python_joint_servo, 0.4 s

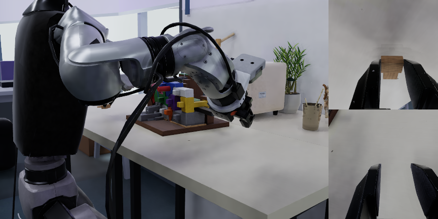R joints 24 -66 -43 -15 61 49 33, 235 -301 98, 74 34 -59, 26 -94 -22, 34. L joints -64 82 -69 -9 -8 58 -73, 238 293 45, -7 17 -98, -88 -47 -2, 25. Camera -232 -733 236, 55 81 -19, 83 -56 0
right.servo_j([0.425, -1.144, -0.748, -0.264, 1.066, 0.858, 0.579])
right.gripper.move(0.034)
left.servo_j([-1.117, 1.439, -1.213, -0.152, -0.140, 1.008, -1.267])
left.gripper.move(0.025)

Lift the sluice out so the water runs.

left.servo_j([-1.095, 1.370, -1.267, -0.064, -0.091, 1.035, -1.273])
left.gripper.move(0.013)
